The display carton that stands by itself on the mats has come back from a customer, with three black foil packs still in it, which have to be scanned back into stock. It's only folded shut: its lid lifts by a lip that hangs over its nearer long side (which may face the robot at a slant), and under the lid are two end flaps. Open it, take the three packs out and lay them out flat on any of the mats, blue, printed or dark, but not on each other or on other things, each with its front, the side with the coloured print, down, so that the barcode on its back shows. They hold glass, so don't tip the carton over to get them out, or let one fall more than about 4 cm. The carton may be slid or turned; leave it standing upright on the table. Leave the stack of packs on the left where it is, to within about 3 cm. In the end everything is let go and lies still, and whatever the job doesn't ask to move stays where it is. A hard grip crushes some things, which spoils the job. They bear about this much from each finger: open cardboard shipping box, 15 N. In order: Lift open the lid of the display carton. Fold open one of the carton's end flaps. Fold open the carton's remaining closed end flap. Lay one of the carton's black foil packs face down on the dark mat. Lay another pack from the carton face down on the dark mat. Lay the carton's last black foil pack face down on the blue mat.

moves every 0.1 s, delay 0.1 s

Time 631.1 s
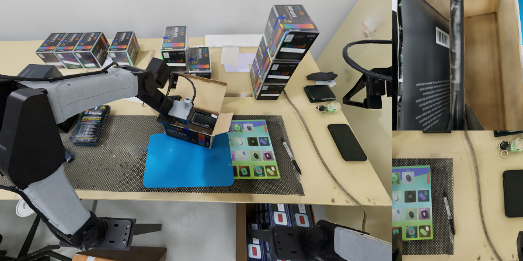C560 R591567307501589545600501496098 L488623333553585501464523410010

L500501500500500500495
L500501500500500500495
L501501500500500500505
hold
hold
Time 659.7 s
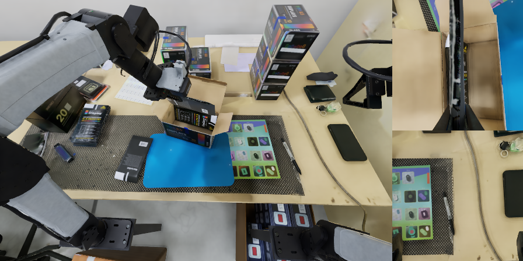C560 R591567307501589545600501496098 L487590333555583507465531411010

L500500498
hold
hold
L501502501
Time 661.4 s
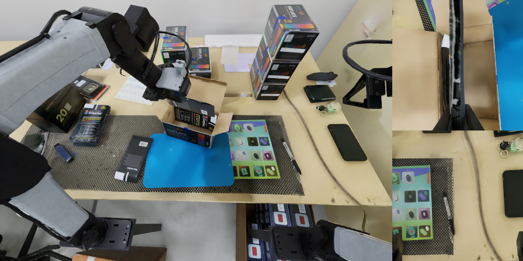C560 R591567307501589545600501496098 L487590332554584505466527410010

L474479472484481491500
L472475469484480489500
L473476467483481488500
L471484467482481488500
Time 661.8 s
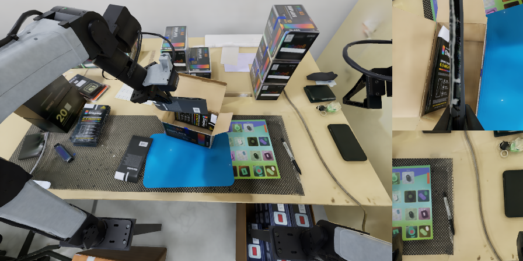C560 R591567307501589545600501496098 L478587328558582506485518403010

L470490468481481487500
L469496469480481487500
L469498472481482487500
L470501474482482487500
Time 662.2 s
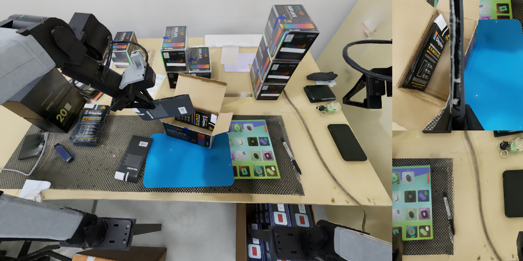C560 R591567307501589545600501496098 L467586323563577506507502400010

L470504476482482487500
L470507476482483486500
L471507477483483486500
L472507477483483486500
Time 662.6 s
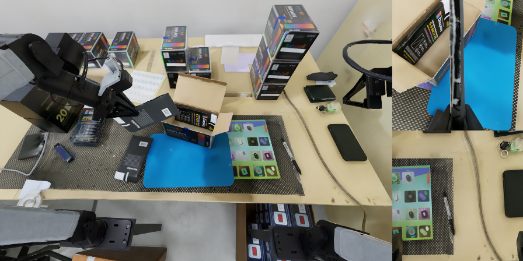C560 R591567307501589545600501496098 L454590320568573508527485405010

L473506476484483486500
L474506476484483486500
L474507475484483486500
L475507475484483486500
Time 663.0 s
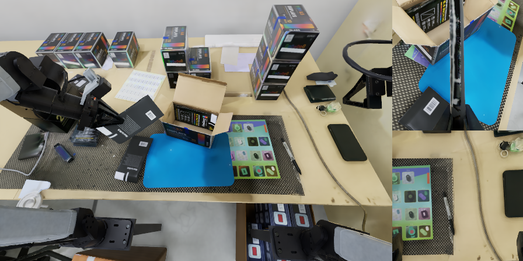C560 R591567307501589545600501496098 L441595317572568511544468416010

L476508475484484485500
L477509475484484485500
L477511476483484484500
L478513476482484484500
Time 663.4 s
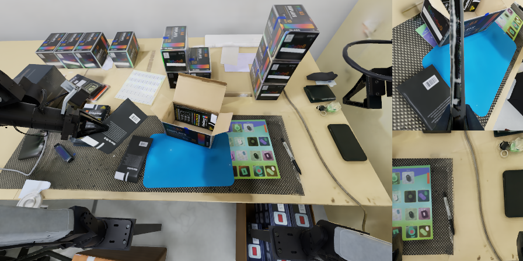C560 R591567307501589545600501496098 L429599313574565518556455431010

L478514477482484484500
L480513476482484484500
L481513476482483483500
L482515476482483483500
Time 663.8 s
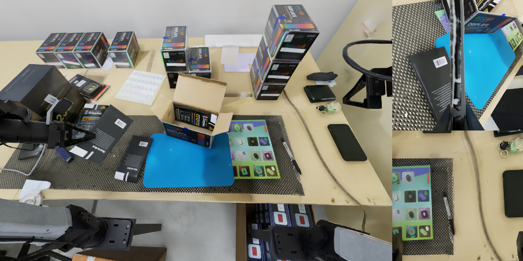C560 R591567307501589545600501496098 L417605309576560524563440451010

L483516476482483484500
L486520477482484484500
L489523477481484484500
L496528480483488486500
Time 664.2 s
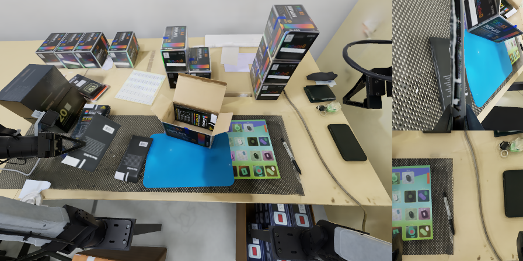C560 R591567307501589545600501496098 L407611305577556531564428471010

L500531484487492490500
L504523488492496493500
L506521491494497495500
L507519491496498496500
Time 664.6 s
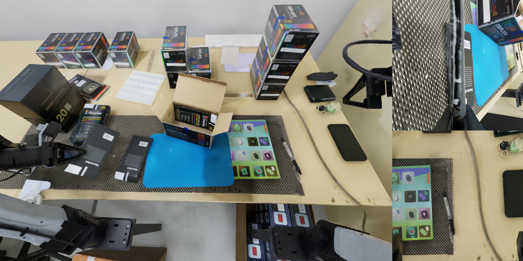C560 R591567307501589545600501496098 L404620303578553532560422483010

L509520491496498495500
L509515491496499495500
L509512491496499495500
L509510491496499496500
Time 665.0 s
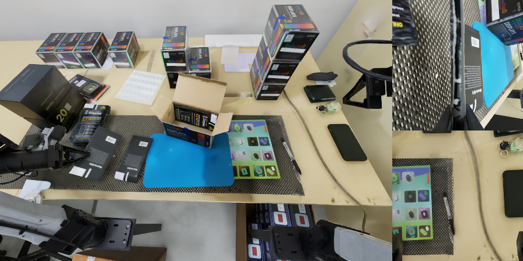C560 R591567307501589545600501496098 L404625303578554532560422484010

L510511491496499495500
L510511490496499495500
L510511490495499494500
L511510490495499495500
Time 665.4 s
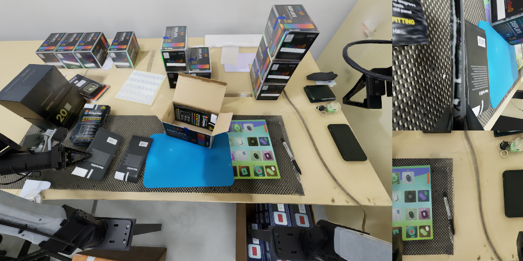C560 R591567307501589545600501496098 L403628303578554533561422484010

L511508490496499495500
L511505490496499495500
L511503490496499494500
L511502490495499494500
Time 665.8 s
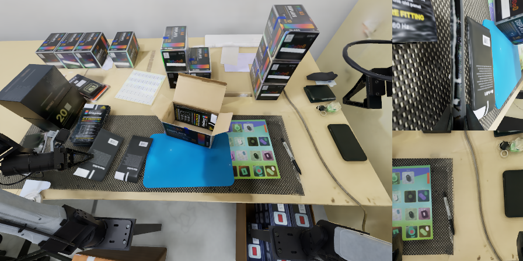C560 R591567307501589545600501496098 L403630303577554533561423483010

L511501489495499494500
L511500490495499494500
L509499491496499495500
L506498494497499496500
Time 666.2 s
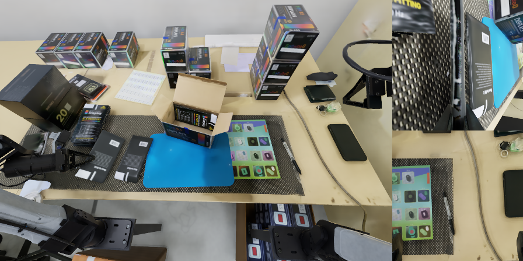C560 R591567307501589545600501496098 L405631302578553532560421485010

L505498496498499497500
L504497497498499497500
L503497498
L502497499
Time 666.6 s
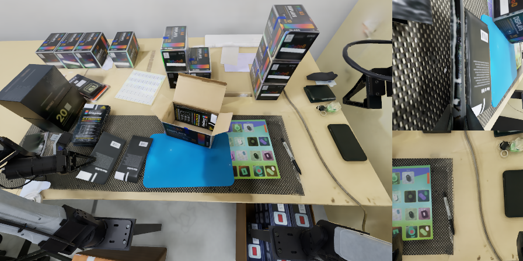C560 R591567307501589545600501496098 L405631301579552532559420487010

L502497499
L501498500
hold
hold
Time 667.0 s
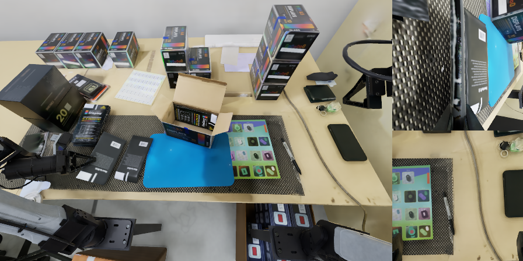C560 R591567307501589545600501496098 L406631300580552531557419488010

hold
hold
L500499501501500500540
L500499501501500500540
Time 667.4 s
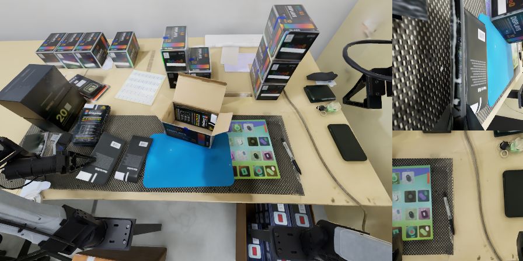C560 R591567307501589545600501496098 L406631300580552531557419488018

L499500501501500500532
L499500501501500501510
L499500501501500501505
hold
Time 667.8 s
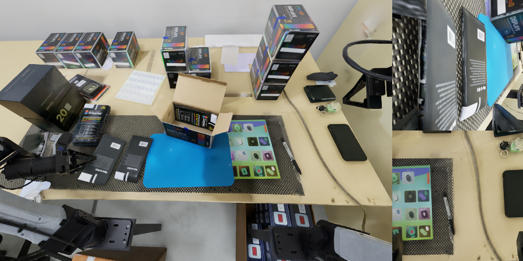C560 R591567307501589545600501496098 L406631300580551531557419488058

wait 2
L492499502
L485498503
L476495504
L471492504
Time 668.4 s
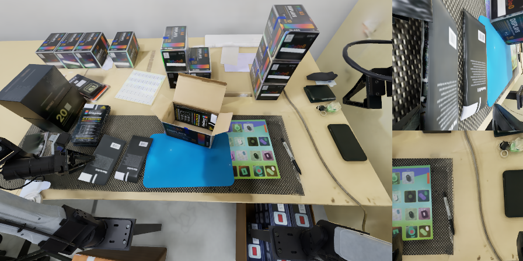C560 R591567307501589545600501496098 L404630300580551532557418489058

L479482501
L488474498499504501500
L502465497500507501500
L508459497502508503500
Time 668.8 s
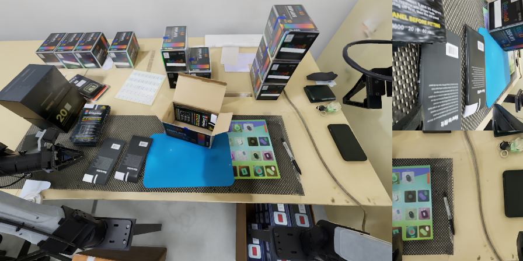C560 R591567307501589545600501496098 L397626303579550535556418489058

L521459500508513508500
L530462504513518511500
L539471508516521512500
L542479509517521511500
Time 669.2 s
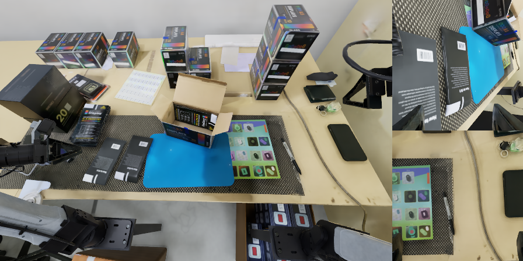C560 R591567307501589545600501496098 L403615304580552530558422478058

L543484509518519510495
L543487510520518510495
L541489513522518512490
L539491516524518512490
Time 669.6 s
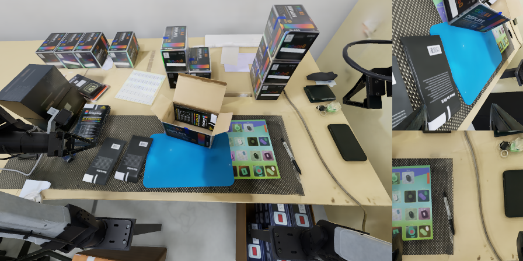C560 R591567307501589545600501496098 L418609306582554519556430456052

L538491518525517512490
L537492520524516512490
L537492521524516512490
L537491522524515511490
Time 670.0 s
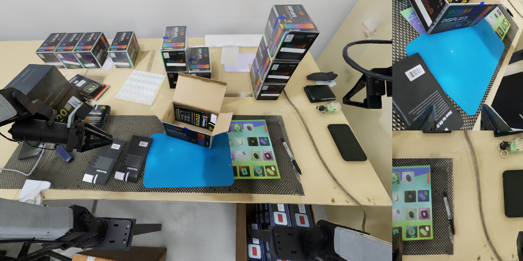C560 R591567307501589545600501496098 L433606308580558512550445433037

L537490523524515510490
L537489525525515510490
L538488526526515511492
L537487529528515512500
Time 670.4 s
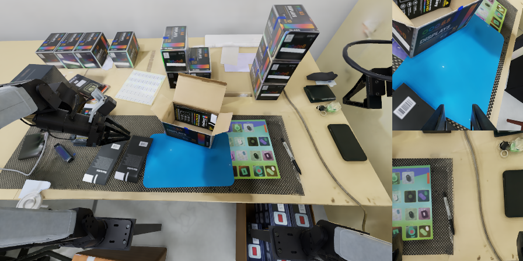C560 R591567307501589545600501496098 L447605310578562505537459417022

L536484533529514512500
L536482536531514511500
L536483539531514511500
L537486540531514510500
